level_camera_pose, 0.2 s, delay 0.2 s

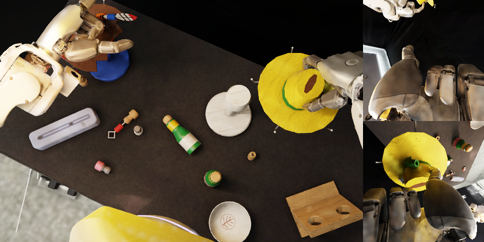R 298 688 231, -7 100 -1, -14 -2 -99, 81, tips -54 -49 197, -56 -145 201, -22 -78 100, -2 -81 93, 16 -87 81. L -113 559 320, 95 26 15, -15 0 99, 97, tips -57 45 191, -61 161 196, -20 79 100, 0 81 94, 18 85 83. Camera 955, 0 98 22, 100 0 0
R574672308493600499486498401081t500500500i500500500m500500500r500500500l500500500 L472640330595526515485500599097t500500500i500500500m500500500r500500500l500500500

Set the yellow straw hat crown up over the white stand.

R549671308498600499485498401038
